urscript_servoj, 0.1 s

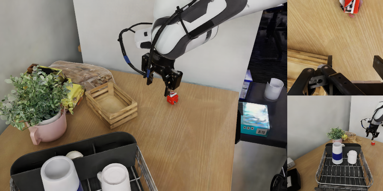R joints -6 33 -18 -104 16 140 -97, 621 -257 117, 9 -2 -100, -88 47 -9, 70. Camera 477 502 736, 19 -74 -64, -97 -25 0
servoj([-0.1133, 0.5758, -0.3073, -1.8225, 0.2874, 2.4501, -1.6855])
rq_move(50)

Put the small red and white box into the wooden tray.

servoj([-0.3440, 0.6861, -0.2220, -1.7140, 0.4734, 2.3694, -1.8483])
rq_move(51)
